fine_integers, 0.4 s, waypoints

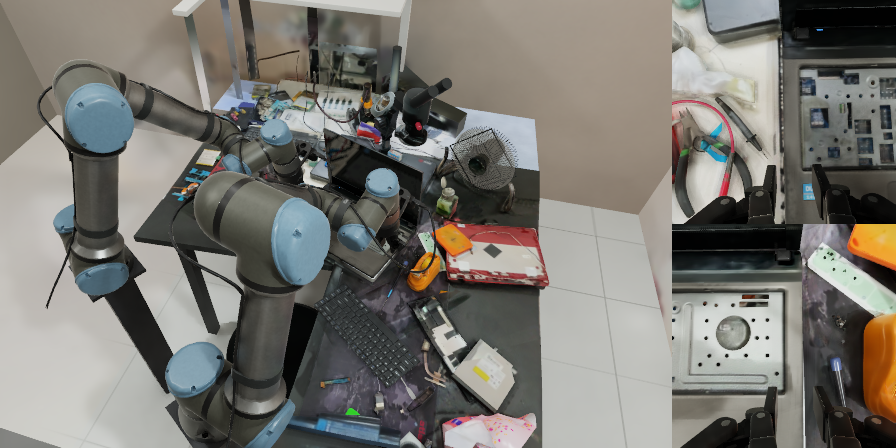R 614 -252 79, 26 5 -97, 18 -98 0, 32. L 557 68 77, 26 4 -96, 17 -99 1, 32. Camera -89 -786 1112, 46 50 -73, 73 -68 0
61365,-25182,7936,-30786,-2825,-4099,3208,55742,6782,7665,-30890,-2674,-4170,3241

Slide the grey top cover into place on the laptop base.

58268,-25538,13954,-30805,-2821,-4092,3175,52653,6623,13896,-30891,-2444,-4146,3214
